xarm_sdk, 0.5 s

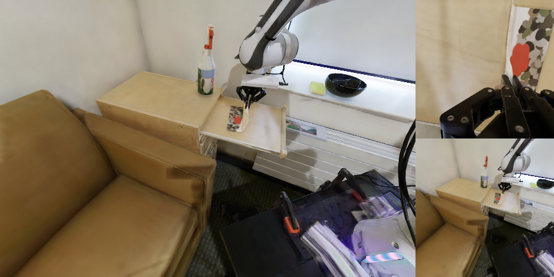R 619 -12 56, 2 -1 -100, 48 88 0, 9. Camera 64 412 486, 66 -28 -70, -35 -94 4
arm.set_servo_cartesian([619.4, -11.9, 56.1, 179.9, 1.0, 151.4])
arm.set_gripper_position(84)

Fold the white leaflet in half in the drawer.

arm.set_servo_cartesian([653.7, 54.7, 32.7, 180.1, 0.0, 150.8])
arm.set_gripper_position(5)
